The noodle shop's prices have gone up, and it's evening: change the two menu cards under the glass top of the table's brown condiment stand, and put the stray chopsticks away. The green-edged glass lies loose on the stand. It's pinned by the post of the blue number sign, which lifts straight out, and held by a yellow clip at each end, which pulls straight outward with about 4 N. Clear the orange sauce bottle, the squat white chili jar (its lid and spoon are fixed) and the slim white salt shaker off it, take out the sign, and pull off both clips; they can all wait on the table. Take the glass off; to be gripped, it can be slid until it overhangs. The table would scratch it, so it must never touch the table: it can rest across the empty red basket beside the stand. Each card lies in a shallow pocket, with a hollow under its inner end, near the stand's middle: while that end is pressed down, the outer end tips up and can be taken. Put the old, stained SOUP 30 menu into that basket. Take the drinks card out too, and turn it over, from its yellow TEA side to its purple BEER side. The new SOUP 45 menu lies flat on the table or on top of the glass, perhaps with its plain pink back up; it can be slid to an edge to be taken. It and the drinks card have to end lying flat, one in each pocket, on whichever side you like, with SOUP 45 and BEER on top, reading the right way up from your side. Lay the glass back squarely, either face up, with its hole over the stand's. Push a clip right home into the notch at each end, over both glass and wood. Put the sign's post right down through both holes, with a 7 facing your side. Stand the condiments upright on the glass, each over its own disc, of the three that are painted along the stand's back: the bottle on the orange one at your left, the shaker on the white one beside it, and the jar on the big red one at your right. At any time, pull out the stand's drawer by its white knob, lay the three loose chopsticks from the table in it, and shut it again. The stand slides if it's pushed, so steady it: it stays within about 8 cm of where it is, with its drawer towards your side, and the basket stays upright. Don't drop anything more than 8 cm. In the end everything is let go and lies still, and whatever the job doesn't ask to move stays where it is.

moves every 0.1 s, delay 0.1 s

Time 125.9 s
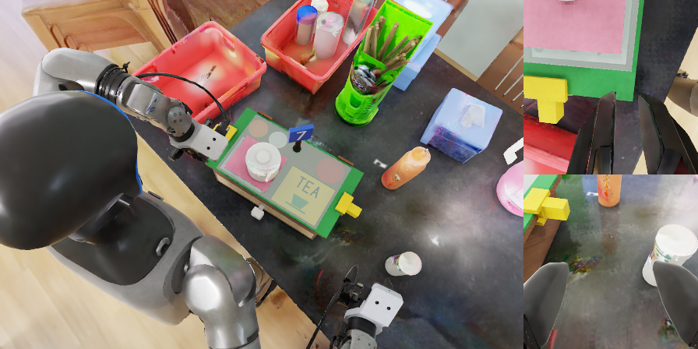C570 R552672263536541584591505459060e498628212 L471670322531595492450509414015e421614336

R469484514504484499500
R474488512503486499500
R473491515502485499507
R471494518502483499507
R475496515502486499500
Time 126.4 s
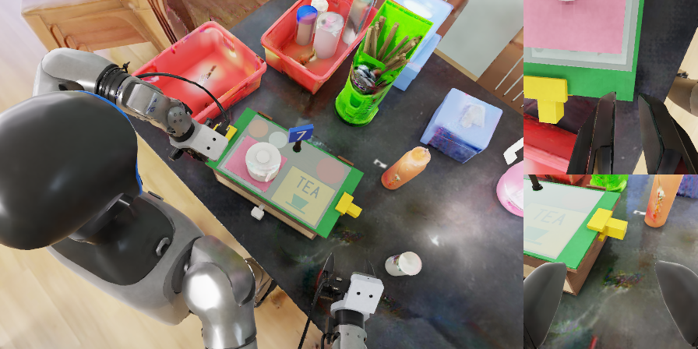C570 R540666270515536592598506481064e496626211 L471670322531595492450509414015e421614336

R476499518502486500505
R474500523502484500505
R476501520502485500500
R476503521502485500505
R475505525502484500500
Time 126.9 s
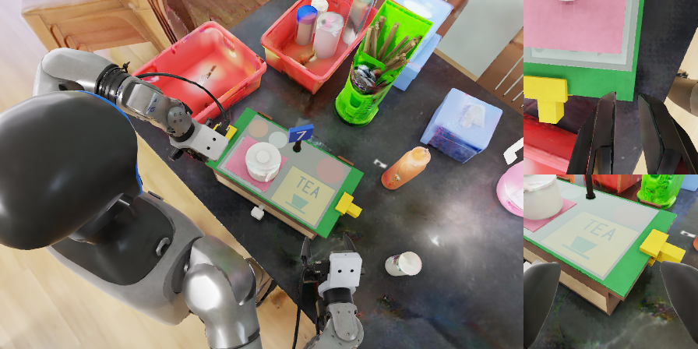C570 R529665280493532594600506505072e499628213 L471670322531595492450509414015e421614336

R478505523501485500500
R478507524501485500505
R477508527501484500505
R480507524501486500500
R480509523500486501500
